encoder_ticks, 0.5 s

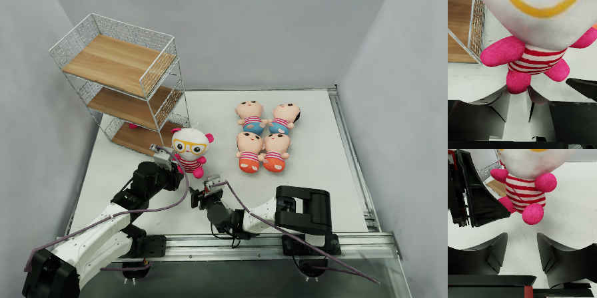R joints 81 106 38 57 51 20, 190 88 113, 87 48 -11, 46 -87 -18, 54. L joints -27 47 18 -1 3 -11, 240 169 111, 75 -44 -49, -39 -90 20, 28. Camera -156 7 968, 51 -1 -86, -1 -100 0
2966,3255,2481,2701,2633,2272,54,1736,2584,2255,2037,2078,1918,28

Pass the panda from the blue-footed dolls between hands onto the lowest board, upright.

2947,3046,2437,2282,2652,2448,54,1887,2527,2183,2117,2327,2080,0
